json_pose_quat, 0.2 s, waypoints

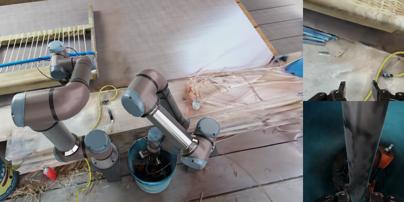R -13 5 -63, -16 5 -99, 91 39 -12, 31. L 423 435 250, 0 0 -100, 36 -93 0, 49. Camera -491 78 1363, 55 -7 -83, -13 -99 0
{"right": {"position": [-0.013, 0.005, -0.063], "rotation": [0.080, -0.551, -0.830, 0.021], "gripper": 0.031}, "left": {"position": [0.423, 0.435, 0.250], "rotation": [0.001, 0.983, 0.183, 0.000], "gripper": 0.049}}

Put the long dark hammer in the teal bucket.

{"right": {"position": [-0.013, 0.005, -0.076], "rotation": [0.080, -0.552, -0.830, 0.022], "gripper": 0.000}, "left": {"rotation": [0.001, 0.983, 0.184, 0.000], "gripper": 0.050}}
